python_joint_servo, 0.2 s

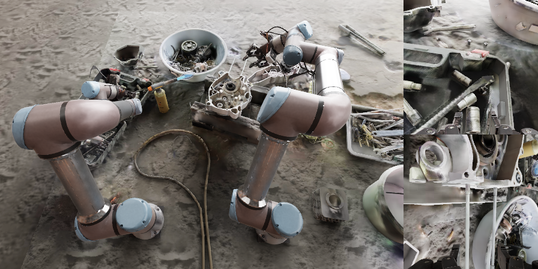R joints 73 -57 70 -104 -48 2, 775 -190 239, 21 63 -75, 23 71 67, 50. L joints 102 -59 109 -172 -111 200, 667 463 85, 57 -24 -79, -26 -96 10, 36. Camera -112 14 1028, 49 3 -87, 3 -100 -1
right.servo_j([1.273, -0.994, 1.226, -1.807, -0.838, 0.029])
right.gripper.move(0.050)
left.servo_j([1.785, -1.038, 1.894, -3.007, -1.943, 3.489])
left.gripper.move(0.036)

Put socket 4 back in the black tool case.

finish()
